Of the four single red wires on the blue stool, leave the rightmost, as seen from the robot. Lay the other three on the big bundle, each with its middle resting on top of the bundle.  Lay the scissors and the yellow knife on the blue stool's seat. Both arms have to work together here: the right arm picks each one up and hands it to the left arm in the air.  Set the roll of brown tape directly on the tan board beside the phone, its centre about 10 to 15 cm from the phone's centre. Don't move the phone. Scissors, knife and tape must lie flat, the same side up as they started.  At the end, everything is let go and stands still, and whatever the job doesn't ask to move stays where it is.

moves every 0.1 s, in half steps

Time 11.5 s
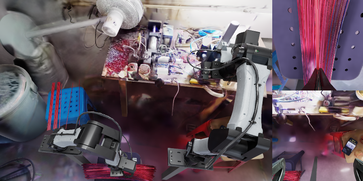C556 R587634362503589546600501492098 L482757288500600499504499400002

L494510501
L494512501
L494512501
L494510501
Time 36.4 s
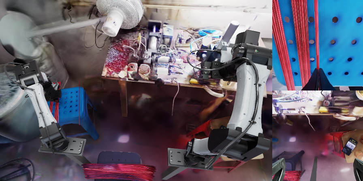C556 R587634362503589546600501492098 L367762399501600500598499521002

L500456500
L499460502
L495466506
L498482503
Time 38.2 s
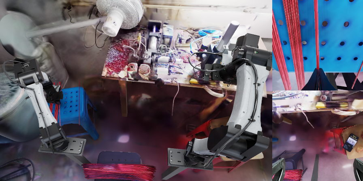C556 R591640360504591541599503483098 L375759391504600493597498524002

R586612500479558509500 L611472442502482504499
R598622504478564506500 L614472444505478506499
R603624505479566505500 L616478438507478507499
R606622507483566500500 L617484436507478507499
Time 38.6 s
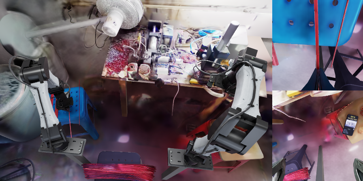C556 R605660359508597524589504454098 L396755376503599489596500529002

R607622505487566498500 L617486434507484507499
R608622504488564496500 L615488432508490506499
R609624502489564492500 L611490427508504506499
R609624502490562490500 L610492422506514505499
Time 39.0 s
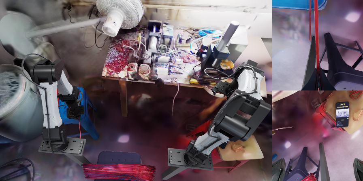C556 R620681358513599511570499428098 L416754359500599487597503525002

R608626501491560486500 L608496415505532504499
R610624498492560484500 L606498411503544502499
R611626496494558481500 L601500408503558502499
R612626495495558479500 L599500406503568500499
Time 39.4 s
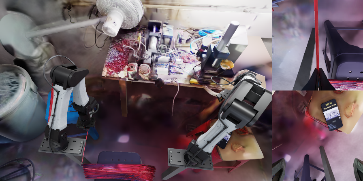C556 R635702358519598501547492412098 L434753342494599486600505492002

R611626493495556477500 L594502410504574498499
R611626493496556475500 L588504405504574495499
R616618497499554470500 L584506403502574494499
R622612502503554465500 L581508401502574494499
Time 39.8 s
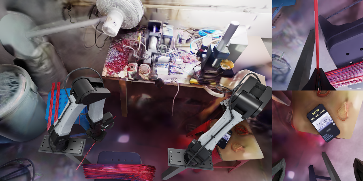C556 R649724356524597491522485404098 L450754327491599493584504446002

R625610501505554462500 L580510395500574493499
R624612498505552462500 L581512391502574494499
R622614494506552460500 L586516384501574491499
R621614493506552457500 L584518380503576492499
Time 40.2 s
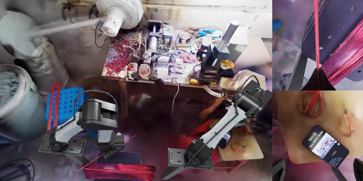C556 R666744356536592486496487401098 L467755308497600499550500413002

R620610495507552453500 L566520385502572497499
R617608495506550450500 L553522395503568500499
R603588498503548451500 L530524421504562505499
R591572497501544451500 L515526442505558506499
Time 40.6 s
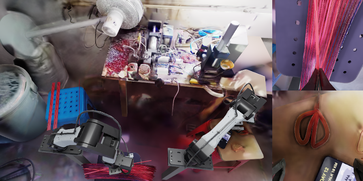C556 R682763358550584480473494404098 L480757289503600498515498401002

R568546495498538459500 L497536466506546509499
R550530492496530465500 L490544480506536509499
R526514484495522477500 L482560494506524509499
R511508481493516485500 L482570502504514508499
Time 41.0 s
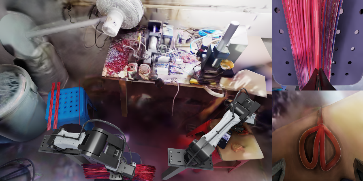C556 R690767359559577475461500408098 L481764285500600499499499400002

R501506481494510491500 L485568504504508505499
R500508483493508493500 L490558503502506501499
R499510484494506495500 L497534500
R497510483492506497500 L500520500
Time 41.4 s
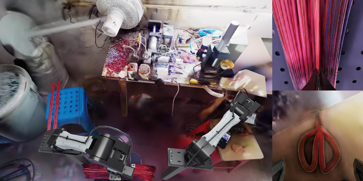C556 R691767358560575473459501409098 L480771285499600499497499400002

R498510486494504498500 L499510502
R497506490494504498500 L494510501
R497502493 L490510503
L489510505
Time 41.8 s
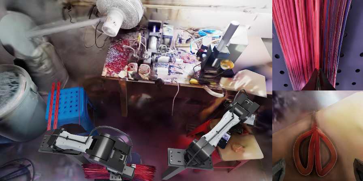C556 R691768356560574470457499410098 L481771285500600499497499400002

L489510505
L490506503
L493504503
L493504503
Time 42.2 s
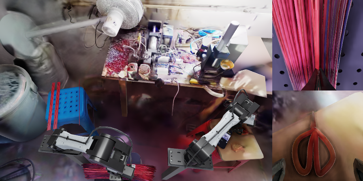C556 R691768356560574469456498410098 L481772285500600499496499400002

R499500504 L493504503
R499500504 L493504503
R499500504 L493504503
L493504503
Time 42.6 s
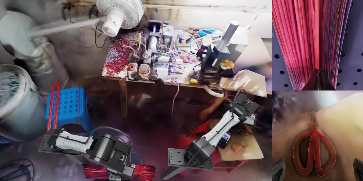C556 R691768356560574470457499410098 L481772285500600499496499400002

L493504503
L493504503
L493504503
L493504503
R506506499503500502500 L493504503502500501514
R513512499504500505500 L493504503502500501512
R517516500504500505500 L495504504502500501509
R518520498504500508500 L495504511
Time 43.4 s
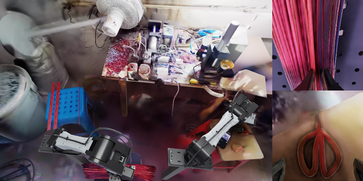C556 R693768358561574471457500410098 L480772284500600499494499400013

R513522492503500510500 L493482510
R514524488503502512500 L493462510
R509526487502502511500 L496430509
R504528488501500508500 L501400506
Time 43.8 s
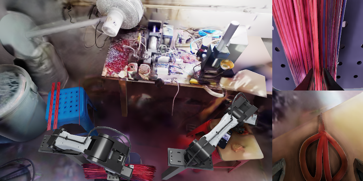C556 R695771358559576471456500410098 L477768285497600501494501400013

R497528490501500508500 L518396498
R494530491500500507500 L525410496
R499528492 L510442500
R500526493 L496466505
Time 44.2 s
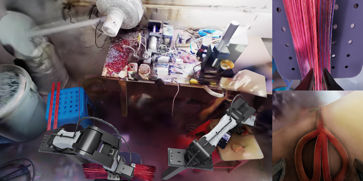C556 R695775358558576471456499410098 L480758285500600500494500400013

R500524493 L496478505
R502524494 L504480501
R502518494 L510480500
R502512494 L510480500
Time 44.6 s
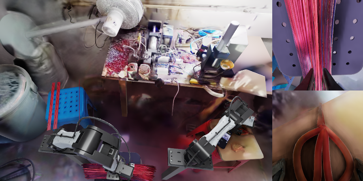C556 R695777358558576471456499410098 L478757285498600501494501400013

R499510492 L511480498
R499508492 L510486500
R499510492 L507494500
R499510492
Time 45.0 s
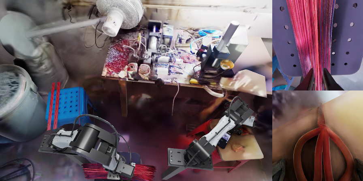C556 R695777358558576471456500410098 L480755285499600500494500400013

R497508493502498504460
R496508492499498504460
R495508494499498504460
R492508494499498504460
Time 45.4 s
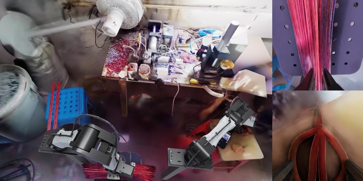C556 R696777358558577472456500410071 L480755285499600500494500400013

R492508494499500504460
R492508494499500504460
R492490494
R490472493
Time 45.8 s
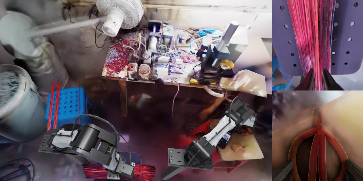C556 R695777358558577472456500410071 L480755285499600500494500400013

R483458483
R479444478
R481430479
R491418486504500491490
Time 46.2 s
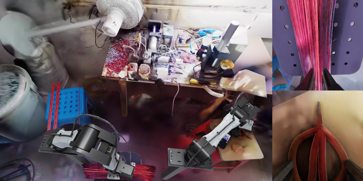C556 R686777349550581469456493411071 L480755285499600500494500400013

R508412499508500486490
R525406513510498480490
R547408534513498475490
R556414542511498474490
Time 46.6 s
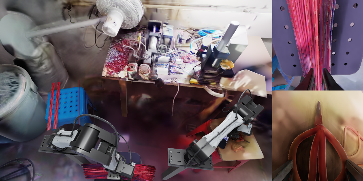C556 R680774344548582468456491411071 L480755285499600500495500400013

R559424545510500475490
R555430540508500479490
R552430537508500479490
R551430539508500479490
